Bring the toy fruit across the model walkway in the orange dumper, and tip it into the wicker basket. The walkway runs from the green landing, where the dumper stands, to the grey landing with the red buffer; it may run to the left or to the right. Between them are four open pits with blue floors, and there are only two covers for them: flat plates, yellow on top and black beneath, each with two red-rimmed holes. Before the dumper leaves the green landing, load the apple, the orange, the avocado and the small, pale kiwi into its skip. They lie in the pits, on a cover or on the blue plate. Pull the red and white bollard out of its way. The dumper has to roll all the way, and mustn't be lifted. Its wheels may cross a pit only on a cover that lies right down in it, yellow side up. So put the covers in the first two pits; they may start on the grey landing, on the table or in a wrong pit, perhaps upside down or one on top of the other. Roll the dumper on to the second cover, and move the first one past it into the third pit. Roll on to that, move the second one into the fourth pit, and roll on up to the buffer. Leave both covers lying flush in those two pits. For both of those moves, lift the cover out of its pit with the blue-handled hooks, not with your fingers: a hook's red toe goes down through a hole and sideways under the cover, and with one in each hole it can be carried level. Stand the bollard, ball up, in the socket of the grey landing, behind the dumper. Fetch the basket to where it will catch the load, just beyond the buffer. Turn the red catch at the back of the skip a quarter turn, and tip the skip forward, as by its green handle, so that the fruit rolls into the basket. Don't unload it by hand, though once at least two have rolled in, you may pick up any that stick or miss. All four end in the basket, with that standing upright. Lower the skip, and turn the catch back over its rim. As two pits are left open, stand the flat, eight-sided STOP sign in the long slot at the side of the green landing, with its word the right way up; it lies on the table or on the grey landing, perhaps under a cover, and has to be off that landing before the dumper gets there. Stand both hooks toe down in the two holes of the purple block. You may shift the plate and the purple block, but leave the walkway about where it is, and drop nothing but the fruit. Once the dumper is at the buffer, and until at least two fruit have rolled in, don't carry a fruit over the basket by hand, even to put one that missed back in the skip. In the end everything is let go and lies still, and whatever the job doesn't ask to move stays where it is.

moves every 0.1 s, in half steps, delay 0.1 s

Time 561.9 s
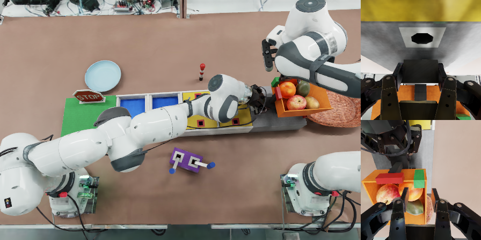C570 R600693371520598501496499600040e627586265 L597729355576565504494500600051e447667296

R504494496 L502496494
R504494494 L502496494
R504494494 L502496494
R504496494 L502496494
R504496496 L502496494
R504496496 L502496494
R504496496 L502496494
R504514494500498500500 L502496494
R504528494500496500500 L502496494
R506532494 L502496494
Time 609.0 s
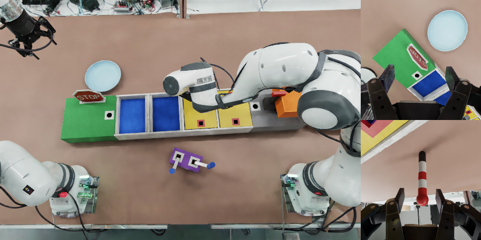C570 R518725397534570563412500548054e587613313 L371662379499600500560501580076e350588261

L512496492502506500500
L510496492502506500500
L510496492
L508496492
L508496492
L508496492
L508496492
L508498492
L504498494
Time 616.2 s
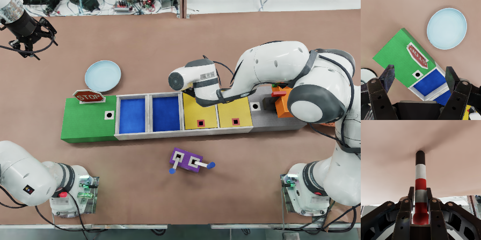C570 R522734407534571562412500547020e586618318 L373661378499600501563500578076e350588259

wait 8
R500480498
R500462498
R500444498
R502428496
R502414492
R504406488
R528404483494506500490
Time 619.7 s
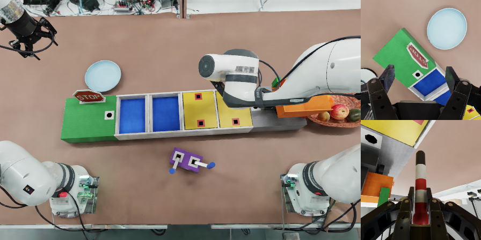C570 R572703377561570537447501585020e612591292 L373661378499600501563500578076e350588259

R569478386500524504490
R564480391500522504490
R552482413500518504490
R546496425500514502490
R538510433500514504490
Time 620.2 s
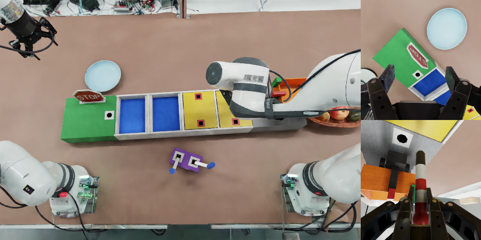C570 R581700364565570530457501590020e617588285 L373661378499600501563500578076e350588259

R533520437500512504490
R527516447500510504490
R519516456500508504490
R513516464500506506490
R509518468500504506490
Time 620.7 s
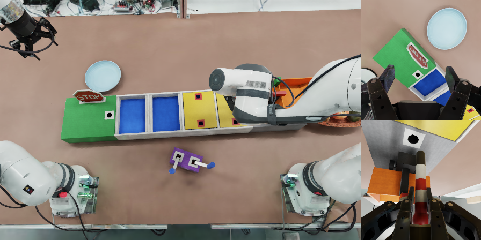C570 R584704359567569528461501592020e618587283 L373661378499600501563500578076e350588259

R505520470498504506490
R505522472498504506490
R503524474498504506490
R503524476498504506490
R502522478498502506490
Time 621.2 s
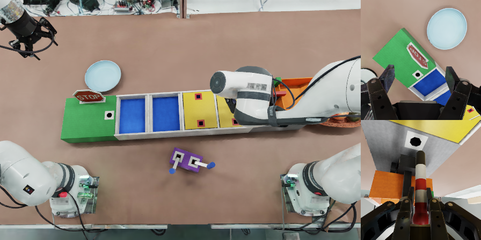C570 R585706358567569528462500592020e618587283 L373661378499600501563500578076e350588259

R500518480
R500514480
R500512482
R500512482
R500510482
R500510482
R500510482
R500510482
R500510482
R502510482
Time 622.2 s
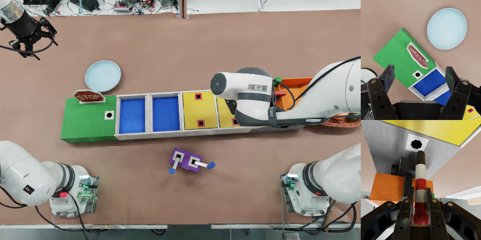C570 R585708357566570528461500592020e618587283 L373661378499600501563500578076e350588259

R502506486
R502500492
R502498494
R502496496
R502496496
R502496496
R502496496
R502496496
R502496496
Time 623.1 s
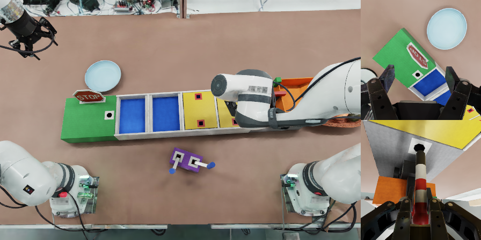C570 R585709356566570527462501593020e618587283 L373661378499600501563500578076e350588259

R502496498
R502494498
R504494500
R504494500
R504494500
R504494500
R504494500
R504494500
R504496500
hold
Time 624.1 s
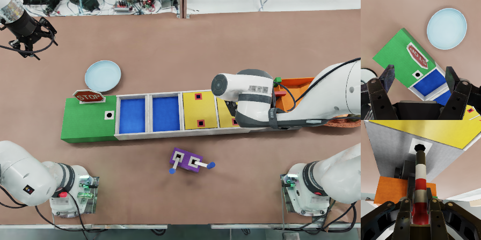C570 R585708356566571526463500593020e618587282 L373661378499600501563500578076e350588259

hold
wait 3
R500506500
R500510500500500498490
R502516500
R502518500
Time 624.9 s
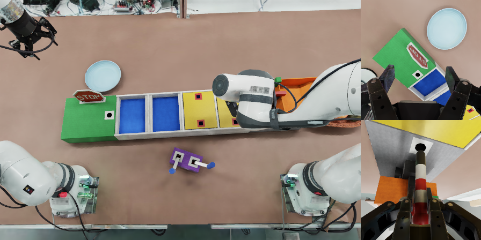C570 R586709355565571526462500593020e619587282 L373661378499600501563500578076e350588259

R500518502
R498514504
R496512506
R496510506
R496510506
R496510506
R496510506
R496510506
R496510506
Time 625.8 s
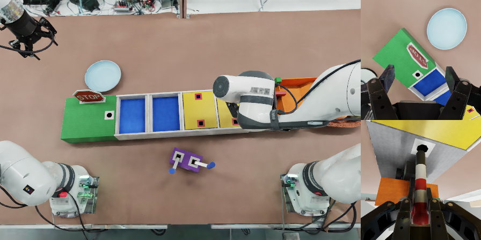C570 R586710355565571526463500593020e619587282 L373661378499600501563500578076e350588259

R496510508
R496508508
R496504508
R496500510
R496498512
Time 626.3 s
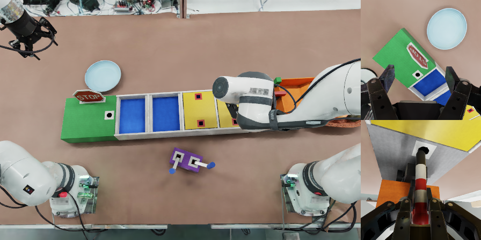C570 R586711354566571526463501593020e618587283 L373661378499600501563500578076e350588259

R496498512
R496498512
R496498510
R496498508
R496498506
R496498506
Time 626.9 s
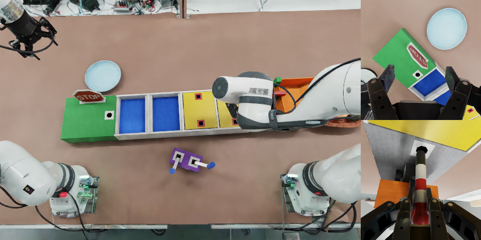C570 R586711355566571527463500593020e618588283 L373661378499600501563500578076e350588259

R496498504
R498498504
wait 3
R500506502
R500514502
R500522500
R500526500
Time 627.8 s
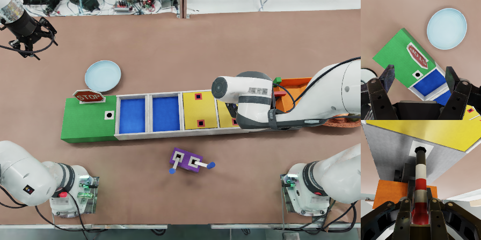C570 R586712356566570527463500593020e617588284 L373661378499600501563500578076e350588259

R500530500
R500530500
R500526500
R500524500
R500522500
